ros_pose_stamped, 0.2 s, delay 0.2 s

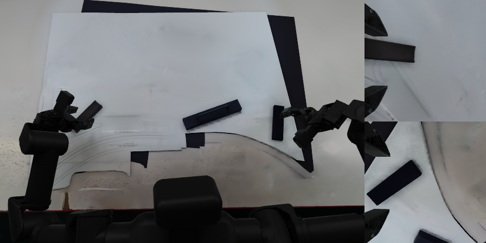R 427 -423 117, 23 23 -94, 66 68 33, 85. L 488 386 78, 50 -34 -80, -58 -81 -2, 82. Camera -10 14 1257, 37 -2 -93, -2 -100 1
right_pose: {position: {x: 0.4273, y: -0.4233, z: 0.1175}, orientation: {x: 0.372, y: 0.913, z: 0.154, w: 0.066}}
right_gripper: {position: 0.0847}
left_pose: {position: {x: 0.4883, y: 0.3859, z: 0.0783}, orientation: {x: 0.902, y: -0.291, z: 0.305, w: 0.089}}
left_gripper: {position: 0.0818}

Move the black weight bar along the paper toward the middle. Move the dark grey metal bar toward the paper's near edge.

right_pose: {position: {x: 0.4582, y: -0.4231, z: 0.0837}, orientation: {x: 0.172, y: 0.980, z: 0.032, w: 0.092}}
right_gripper: {position: 0.0763}
left_pose: {position: {x: 0.5096, y: 0.3959, z: 0.0734}, orientation: {x: 0.903, y: -0.318, z: 0.274, w: 0.094}}
left_gripper: {position: 0.0766}
